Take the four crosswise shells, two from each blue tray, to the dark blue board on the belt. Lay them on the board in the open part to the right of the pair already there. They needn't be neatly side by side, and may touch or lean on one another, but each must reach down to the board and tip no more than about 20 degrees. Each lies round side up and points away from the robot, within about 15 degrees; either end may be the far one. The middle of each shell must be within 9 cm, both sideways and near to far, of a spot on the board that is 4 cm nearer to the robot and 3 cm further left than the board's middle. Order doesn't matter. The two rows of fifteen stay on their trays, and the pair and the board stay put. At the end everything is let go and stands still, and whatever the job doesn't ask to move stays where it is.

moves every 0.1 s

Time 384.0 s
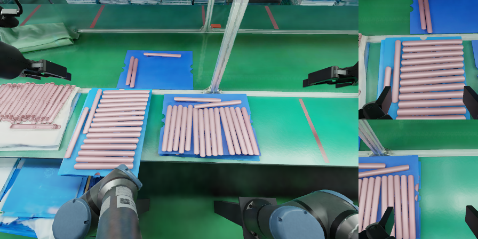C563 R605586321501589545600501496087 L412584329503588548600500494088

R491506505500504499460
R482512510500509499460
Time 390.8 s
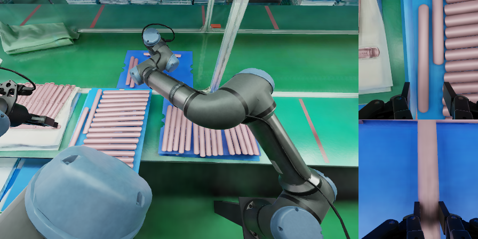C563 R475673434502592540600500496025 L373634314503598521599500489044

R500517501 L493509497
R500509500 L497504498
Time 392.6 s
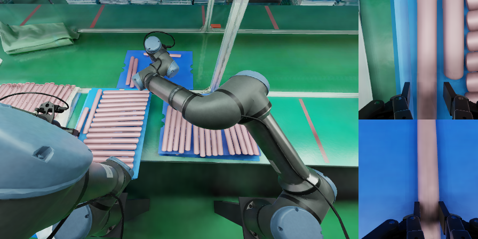C563 R475682435502591540600500496025 L374668318502598521599500489044

R500502499499500500508 L501512501
R500502499499500500508 L500510500
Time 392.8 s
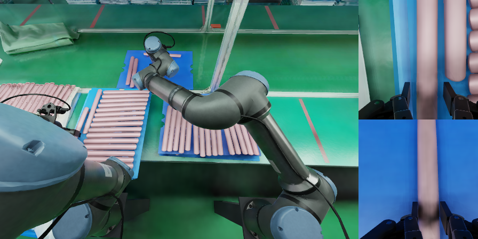C563 R475683435502592540600500496030 L374670318502598521599500489044

L500507500
L500504500500500499460
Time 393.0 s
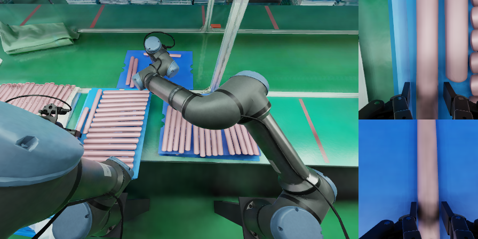C563 R475683434502592540600500496033 L374671318502598521599500489044

L500502500500500500460
L500500500500500500460
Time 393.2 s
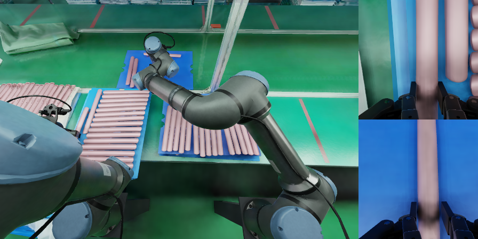C563 R475683434502592539600500496033 L374672317503598521599500489027

L500499501500500500473
L500499501500500500474
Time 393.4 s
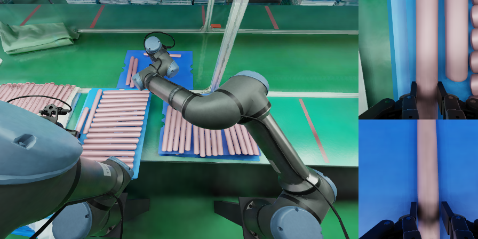C563 R475683434502592539600500496033 L374672317503598520599500489026

L500499501500500500475
L499500501500500500475
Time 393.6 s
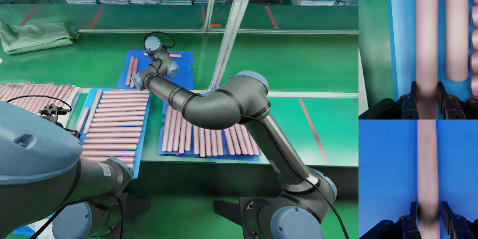C563 R475683434502592539600500496033 L374672317503598520599500489026

hold
hold
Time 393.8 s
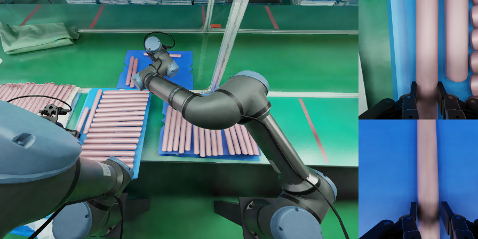C563 R475683434502592539600500496033 L374672317503598520599499489026

hold
R500492500 L500488501
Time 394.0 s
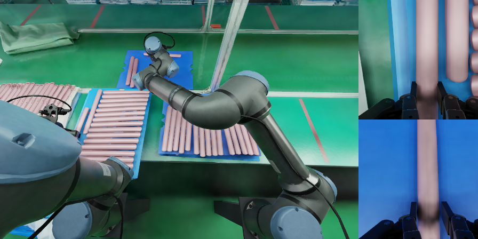C563 R475683434502592539600500496033 L374672317503598520599499489026

R500485500 L501477501
R500471500 L506464511
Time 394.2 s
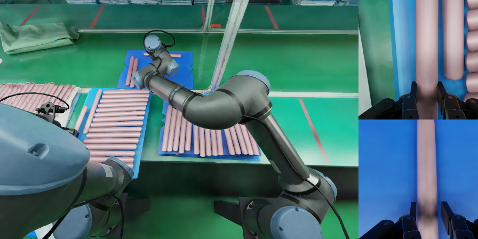C563 R475680434502592539600500496033 L375667318503598520599499489026

R500460501 L512460521
R504452496500503500500 L524471542500499501490
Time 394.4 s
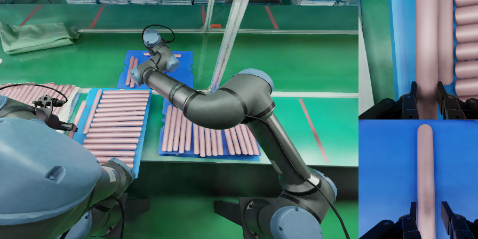C563 R476673434502592539600500496033 L377660323503598520599499489026

R508451491501506500500 L532485556
R519459478501513500500 L539498567
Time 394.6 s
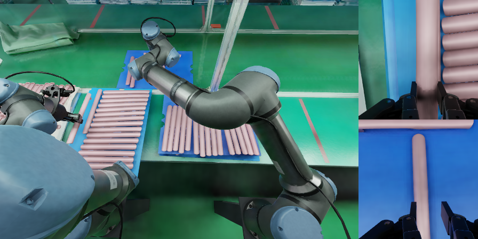C563 R477666433503592539600500492033 L382658330502598520599500490026

R525468468502517500500 L539499568500499500490
R535482458502523500500 L540500568
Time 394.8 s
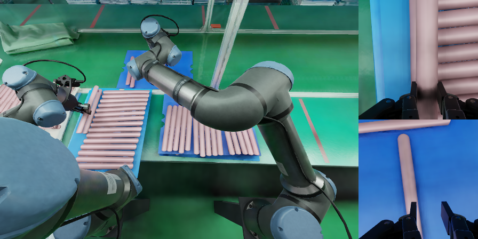C563 R483659426509591540598500479033 L391658346502598520600500490026

R537489455502525499500 L539500568499498500490
R539495452502527499500 L539500568
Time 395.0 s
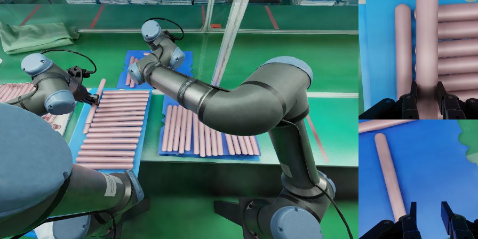C563 R490657417516591539593500463033 L398658358502598520600500491026

R539495452502527499500 L539500568
R539495452502527499500 L540500568
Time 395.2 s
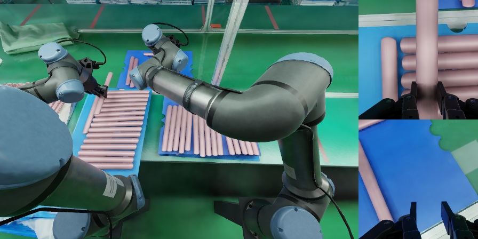C563 R497656409523590537585500447033 L405658371502598519600500492026

R540495452502527499500 L539500568500499500490
R539495452502527498500 L540501567
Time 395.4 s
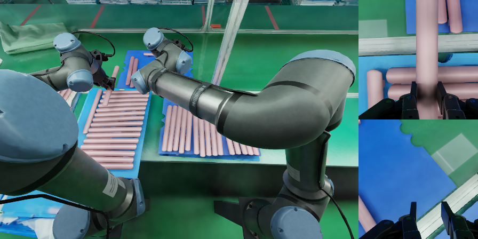C563 R503655402528590534577500437033 L410658380502598519600500492026

R540496452502527498500 L540501567500498500490
R539495452501527498500 L540501567
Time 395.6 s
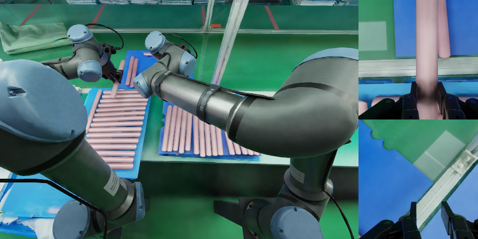C563 R512654391536589528562500421033 L420658395501598519600500493026

R539496452501527498500 L539500568
R538495452501527498500 L539501568499499500490
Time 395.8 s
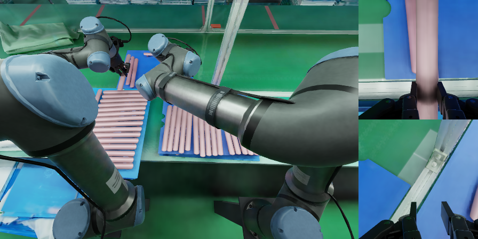C563 R517654384541588524551500414033 L425658405501598520600500494026

R539496452501526498500 L540501568
R535496456501524498500 L536513560
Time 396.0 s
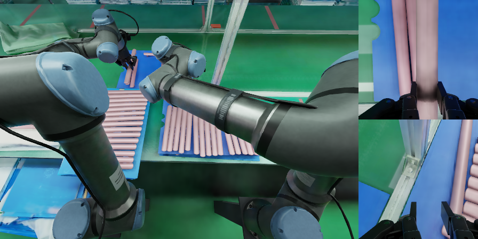C563 R526653373546587515532500405033 L434658420501598519600500495026

R532497460500522498500 L532524553500499500490
R523498472500516499500 L521539534
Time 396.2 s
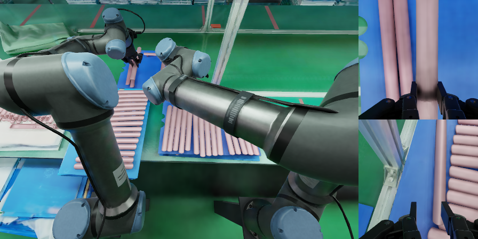C563 R532652367549587509519500402033 L439663429501598519600500495026

R517498480500511499500 L514545522
R507499491500505500500 L505542507
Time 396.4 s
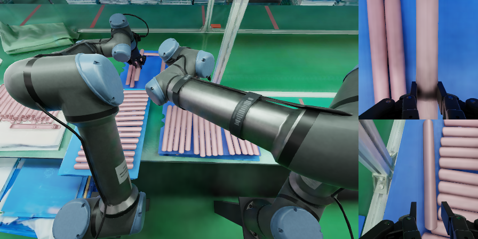C563 R534652363550587506513500401033 L441671432501598519600500495026

R503500496 L503535503
L501518500
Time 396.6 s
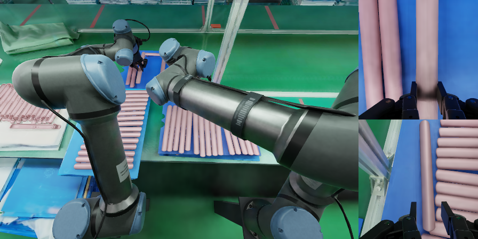C563 R534652363549587506512500401033 L441676433501598519600500495026

L501509499
L501502499
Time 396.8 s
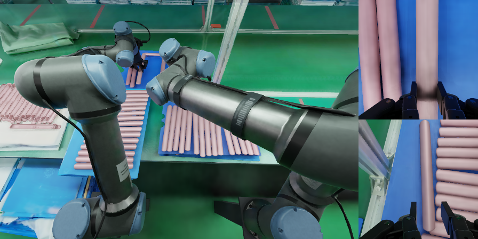C563 R534652363549587506512500401033 L441678433501598519600500495026

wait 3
R509508501 L500504500
R519515501 L500507500
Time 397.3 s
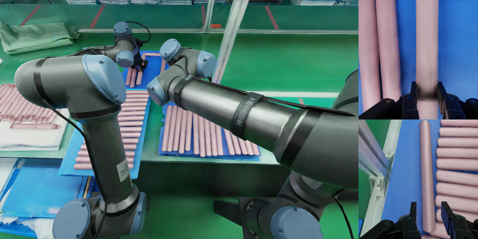C563 R536653363549587506512499401033 L441678433501598519600500495026

R534529502 L500509500
R542537503 L500509500
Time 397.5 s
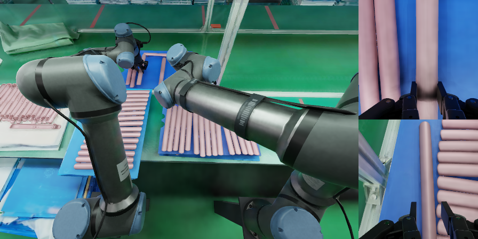C563 R540657363549587506512499401033 L441679433501598519600500495026

R535542502500499499500 L500508500
R521541501 L500508499
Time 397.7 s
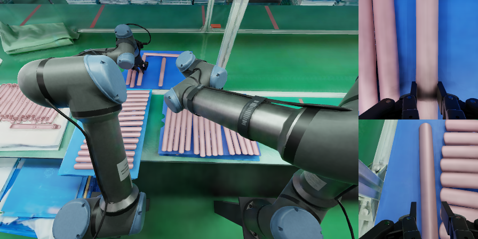C563 R549666364550587506513500401033 L441681433501598519600500495026

R507530500 L500507499
R503521500 L500506499
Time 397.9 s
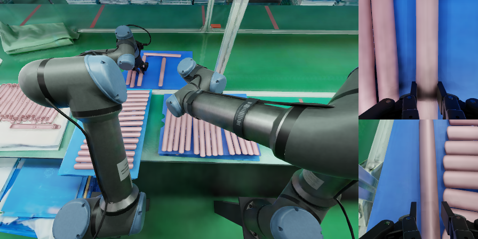C563 R550672364550586506513499401033 L441682433501598519600500495026

R500509503500501500500 L500504500
R500506506500502500500 L500503500
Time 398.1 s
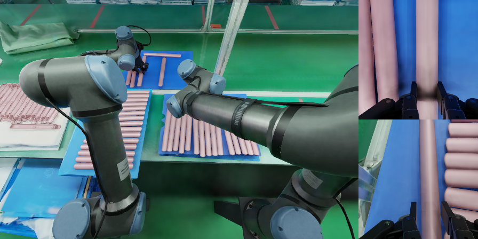C563 R550673364550586506513499401033 L441683433501598519600500495026

R499502509500504500500 L500502500499500500514
R498502509500504500500 L500502500499500500508
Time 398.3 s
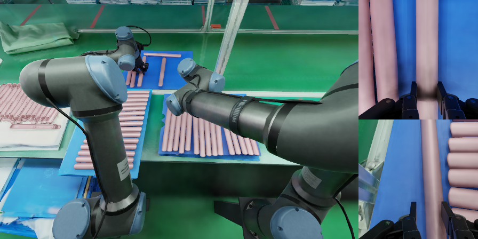C563 R550674366550586505510499401033 L441683432501598518600500495029

R498505506 L500501500500500500508
R499509503
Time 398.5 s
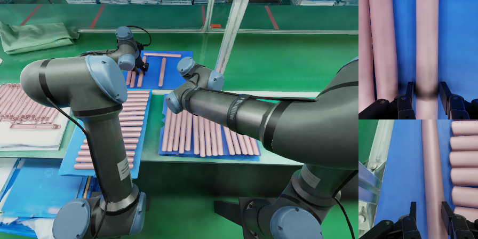C563 R550674367550586504509499400034 L441684433501598518600500495035

R499508501
R500500500 L500500500
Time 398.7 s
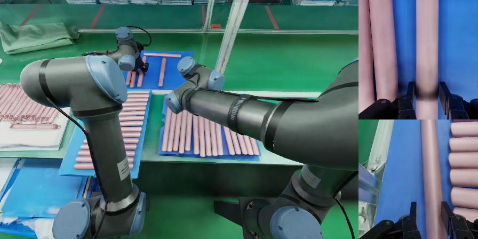C563 R550673366550586504509499400033 L441684433501598519600500495034

R500500500
hold
